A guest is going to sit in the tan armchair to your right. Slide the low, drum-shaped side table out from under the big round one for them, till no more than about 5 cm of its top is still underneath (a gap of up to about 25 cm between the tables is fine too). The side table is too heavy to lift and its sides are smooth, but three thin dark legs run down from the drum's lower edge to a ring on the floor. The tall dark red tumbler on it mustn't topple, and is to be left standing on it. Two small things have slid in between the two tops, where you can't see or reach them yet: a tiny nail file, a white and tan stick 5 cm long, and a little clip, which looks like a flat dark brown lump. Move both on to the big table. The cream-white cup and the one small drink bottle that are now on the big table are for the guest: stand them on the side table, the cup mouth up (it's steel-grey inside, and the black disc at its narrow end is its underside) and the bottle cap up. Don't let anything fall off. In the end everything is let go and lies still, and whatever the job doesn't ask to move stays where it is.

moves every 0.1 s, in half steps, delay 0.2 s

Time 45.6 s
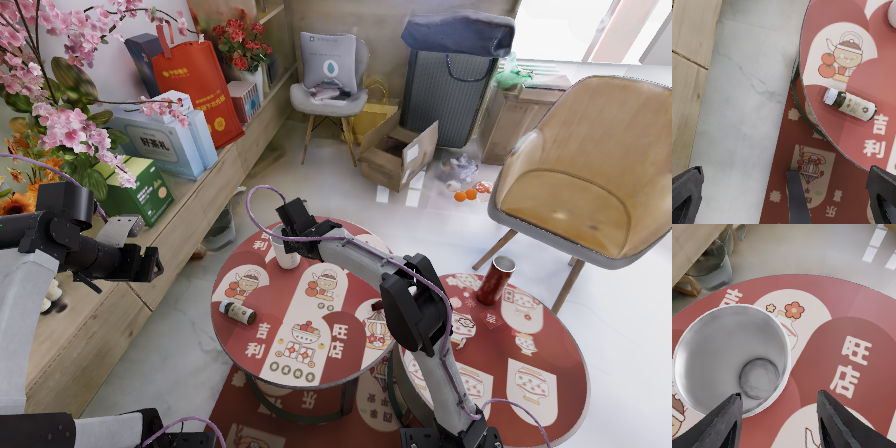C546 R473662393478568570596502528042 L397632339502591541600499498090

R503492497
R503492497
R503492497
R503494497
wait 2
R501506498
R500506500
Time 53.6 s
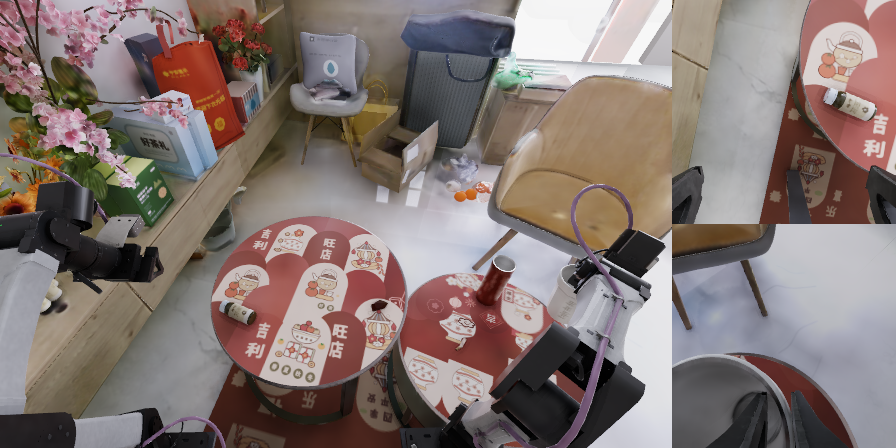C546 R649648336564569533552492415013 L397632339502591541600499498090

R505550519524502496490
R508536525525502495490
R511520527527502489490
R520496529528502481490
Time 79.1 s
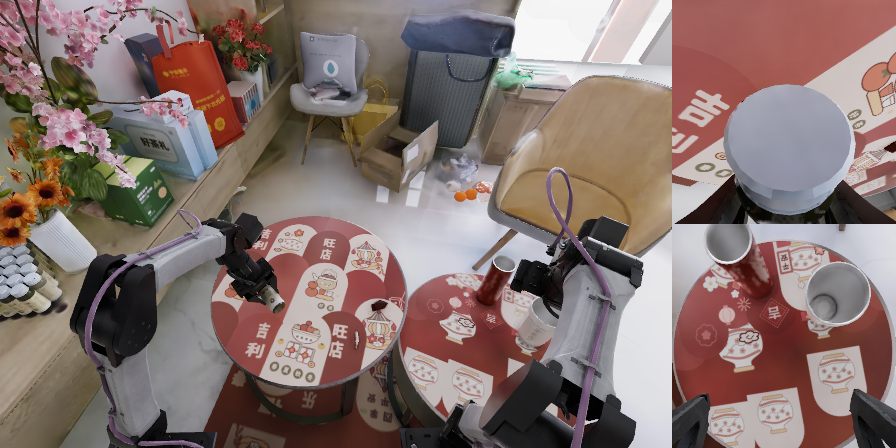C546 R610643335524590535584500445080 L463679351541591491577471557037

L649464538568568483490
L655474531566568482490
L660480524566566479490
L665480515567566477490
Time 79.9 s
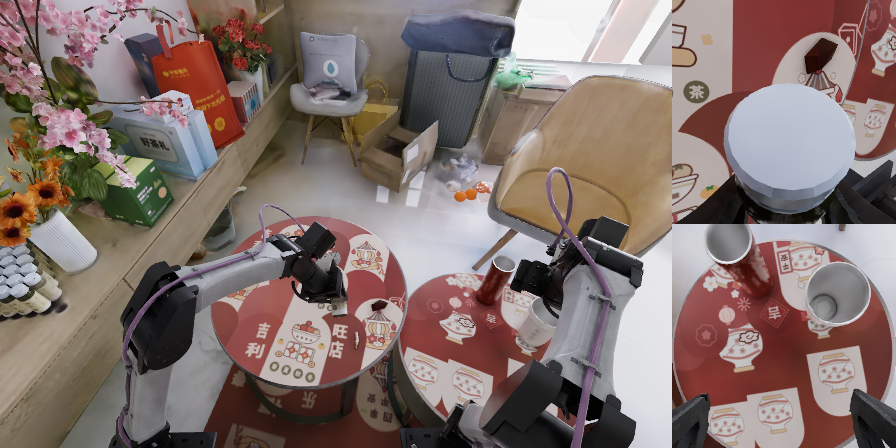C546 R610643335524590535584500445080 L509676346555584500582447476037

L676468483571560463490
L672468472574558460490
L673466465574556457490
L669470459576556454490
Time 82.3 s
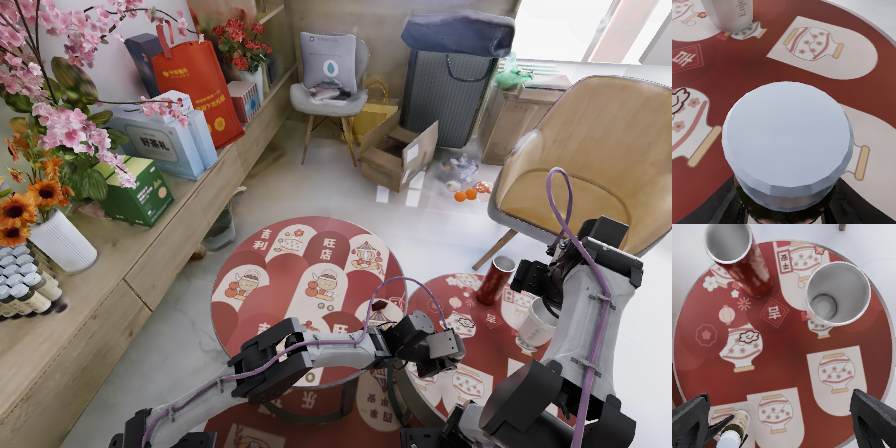C546 R610644335524591535584500445080 L576697320587549500501499400037

L503492503
hold
hold
L498504499
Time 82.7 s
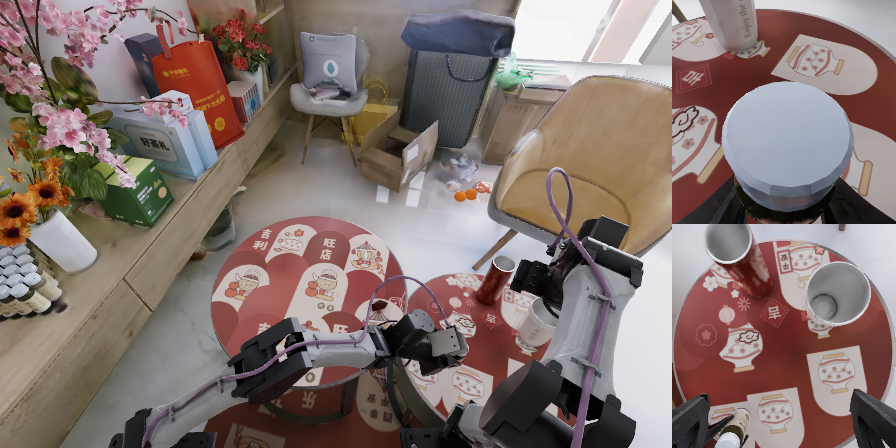C546 R610644335524591535584500445080 L577694321589546501501500400037

L497504500
L498504499
hold
L498504499
L498504499
L498504499
L498504499
hold
L498504499
hold
L498518499
L499534502
L499544502
L500548500
L503536500
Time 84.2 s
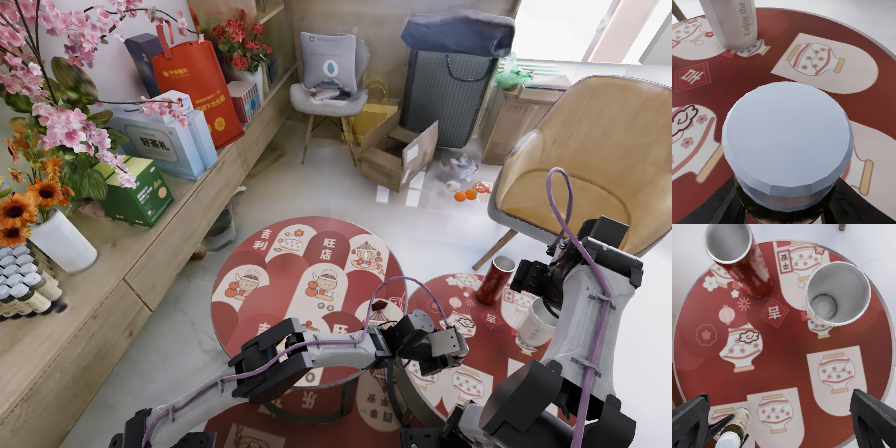C546 R610644335524591535584500445080 L577697320588547501501500400037

L504518501502500494490
L506506502503500493490
L509502502505500491490
L506502502503500493490
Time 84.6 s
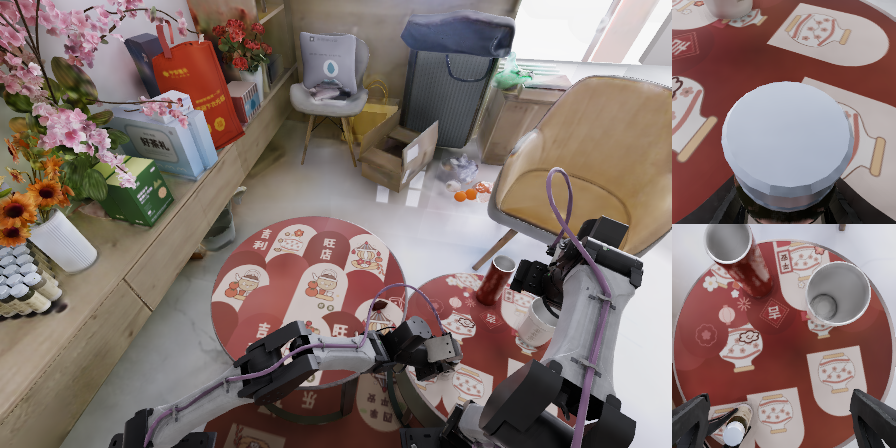C546 R610644335524591535584500445080 L576704320587549500501499400037

L504504501502500494490
L503502503
L503500503
L503498503501500496526
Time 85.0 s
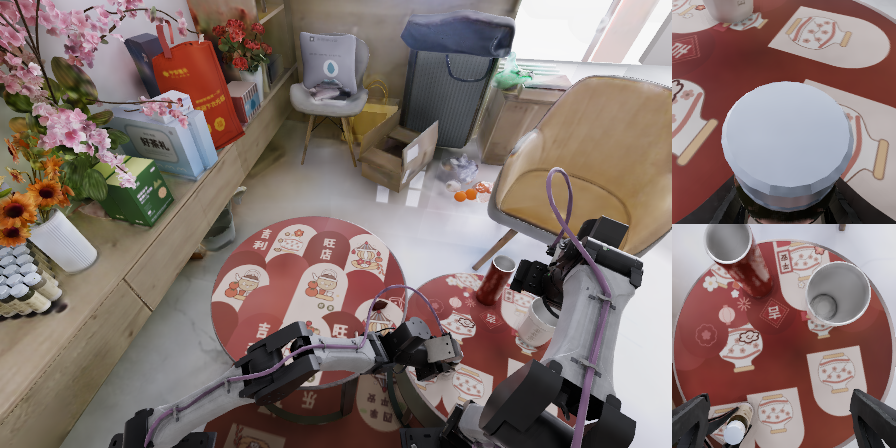C546 R610644335524591535584500445080 L577704320588548501501499400037

L504500501501500496526
L503502500501500498518
L498510499
L496516499
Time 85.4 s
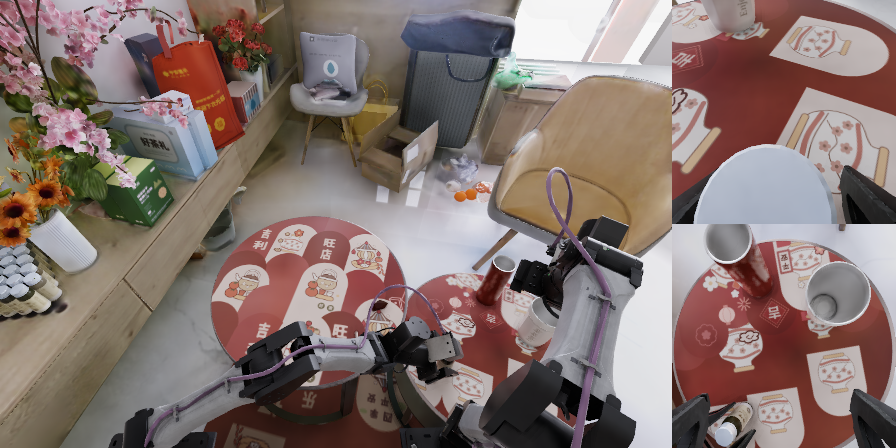C546 R610644335524591535584500445080 L578702321589545501501501400061

L496518499
L496514499
L496510499
L496504499
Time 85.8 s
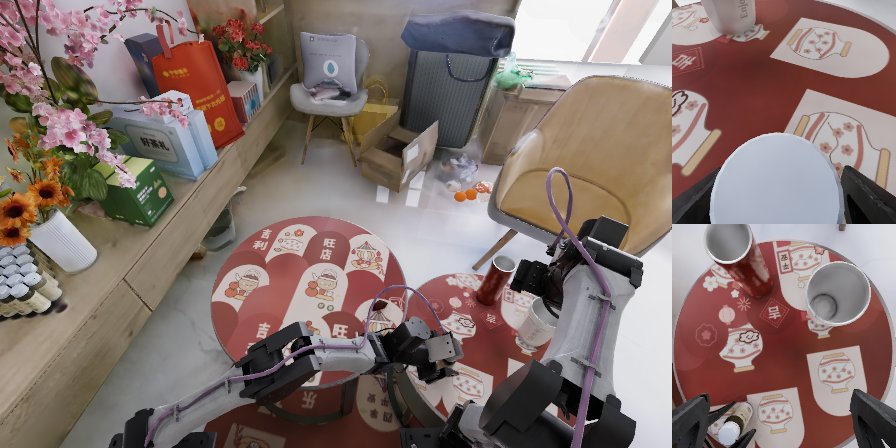C546 R610644335524591535584500445080 L577704321589545501501500400061

L497504497
L497504500
L497502500
hold
hold
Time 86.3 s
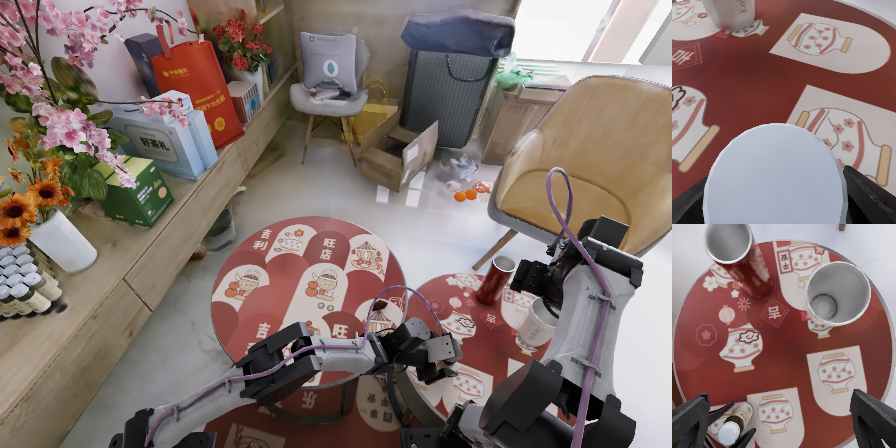C546 R610644335524591535584500445080 L577704320589546501501500400061

hold
hold
L500496500
L500496500
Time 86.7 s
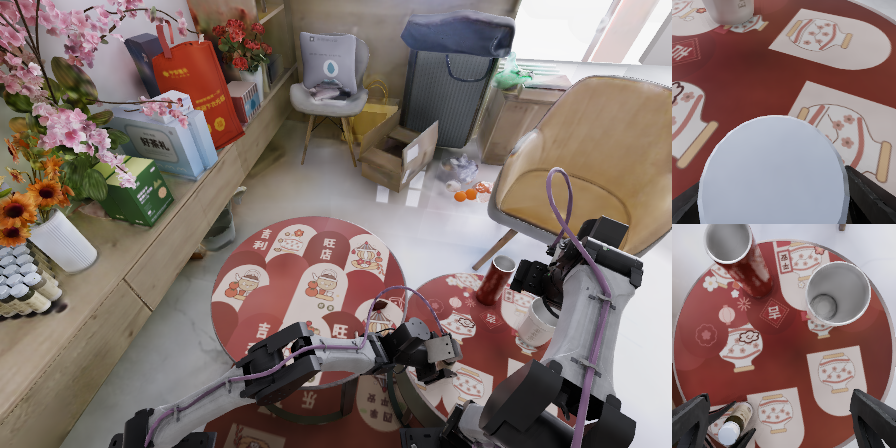C546 R610644335524591535584500445080 L577705320588547501501500400061

L500496500
L500496500
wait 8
L502496501
L502494501
L502494501
L483486502
L466476501
L447460498
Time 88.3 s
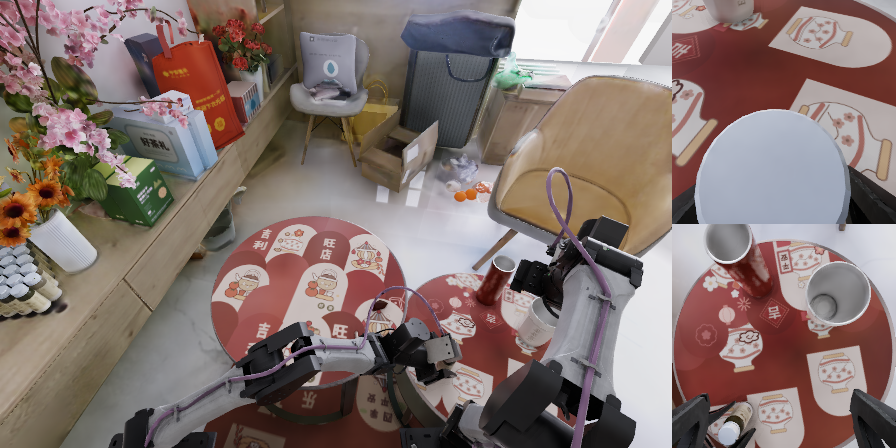C546 R610644335524591535584500445080 L576706320588547501501500400061

L445428502502502491500
L448398510504502485500
L450386514505502484500
L458384510507504485500
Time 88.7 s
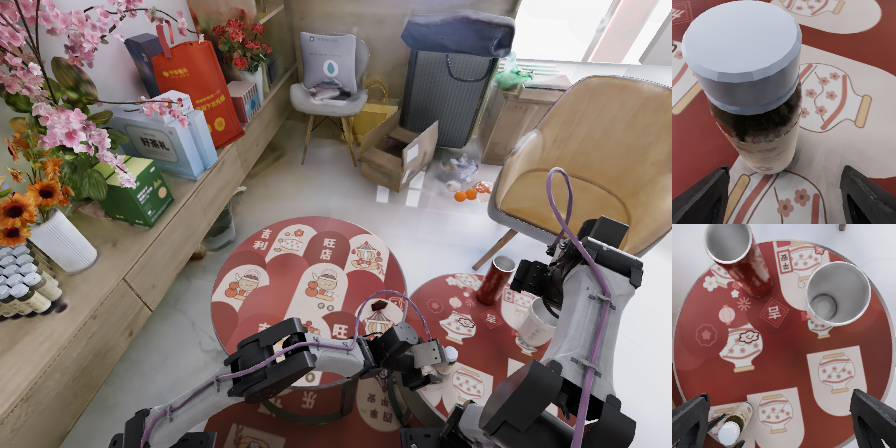C546 R610644335524591535584500445080 L565705318585552501502497400061

L465392502504504488500
L476408498502506491500
L480426496502506494500
L486456499
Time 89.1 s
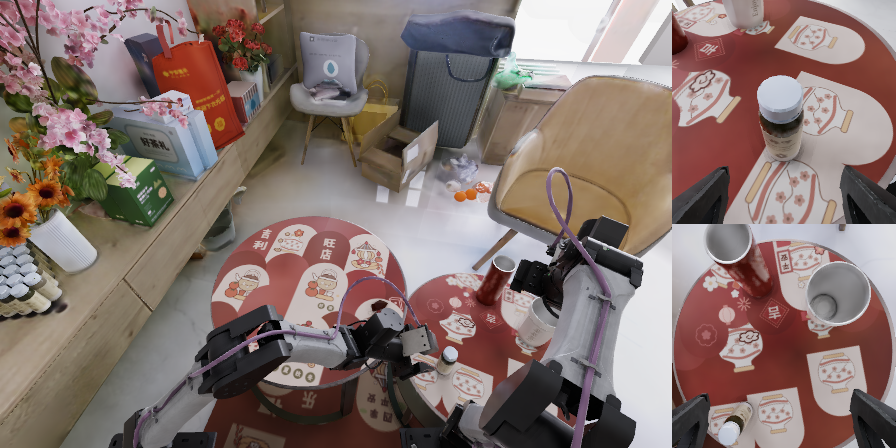C546 R610644335524591535584500445080 L559688320588547503503500400061

L487484497
L490500497496504505500
L491506495496504505500
L493502497497504503500
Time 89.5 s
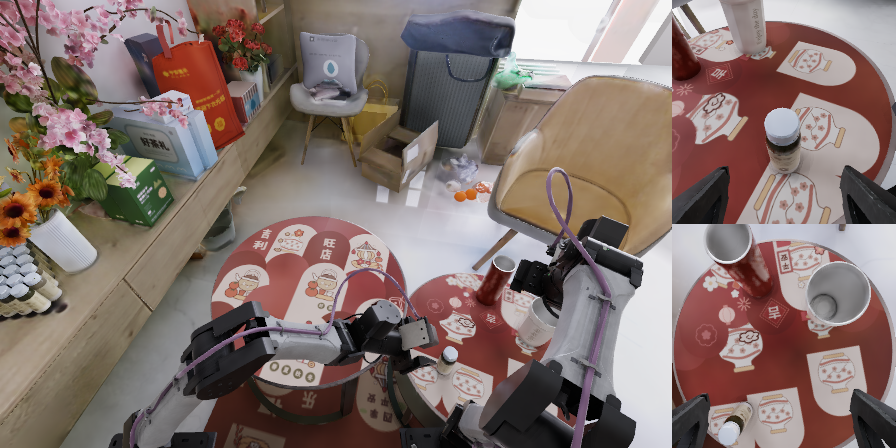C546 R610644335524591535584500445080 L558683320589545503503501400061

L494498498
L494498498
L497494500
L498492499
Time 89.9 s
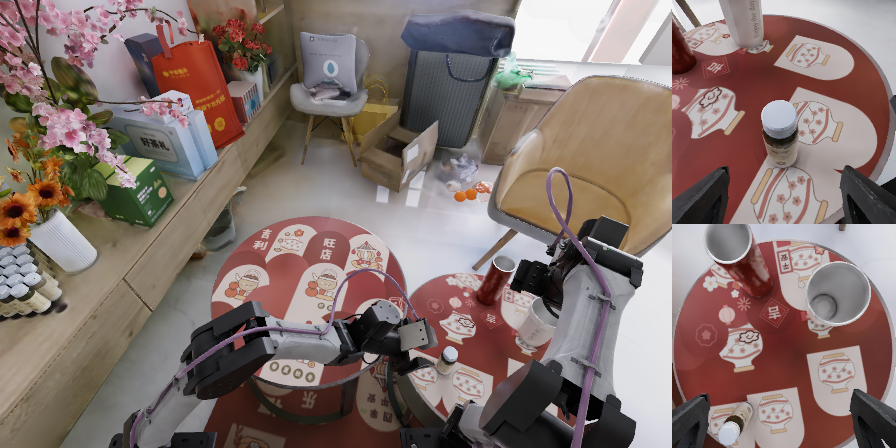C546 R610644335524591535584500445080 L557684319589546501502500400061

L501494498
L501494498
hold
hold
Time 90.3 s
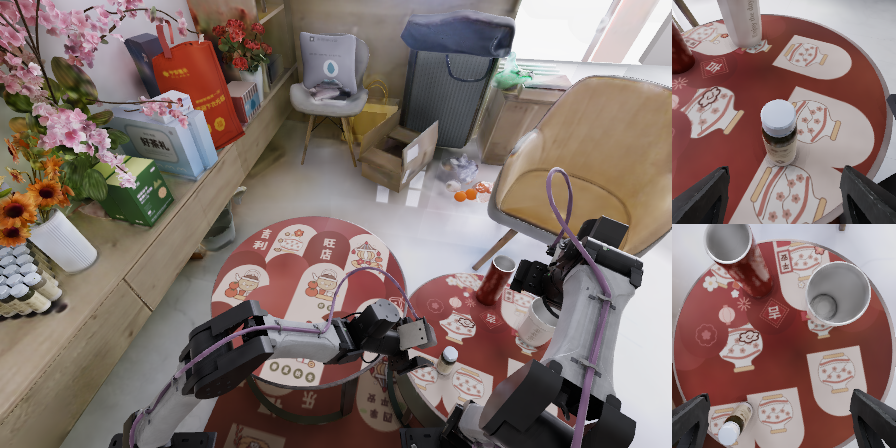C546 R610644335524591535584500445080 L557683319589546501501500400061

hold
hold
hold
hold
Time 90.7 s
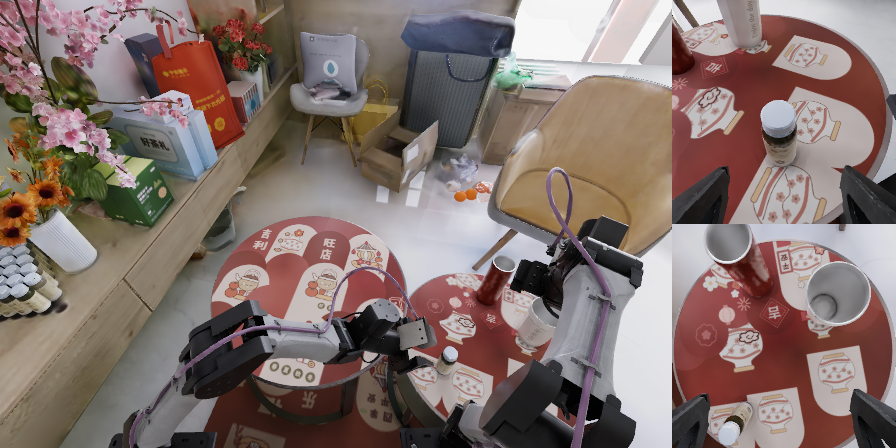C546 R610644335524591535584500445080 L557683319589546501501500400061

hold
hold
hold
hold
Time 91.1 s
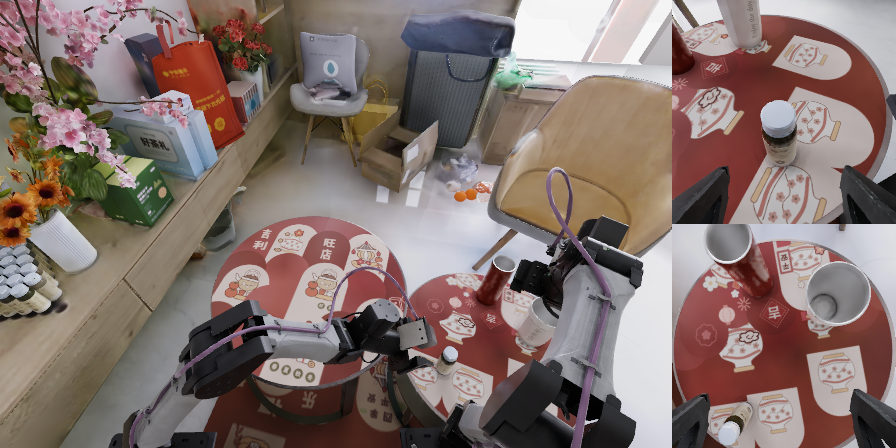C546 R610644335524591535584500445080 L557683319589546501501500400061

hold
hold
hold
hold
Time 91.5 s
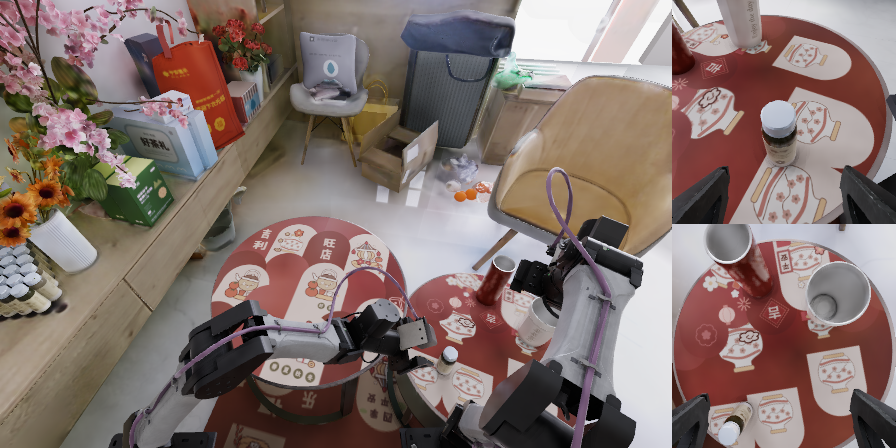C546 R610644335524591535584500445080 L557683319589546501501500400061

done
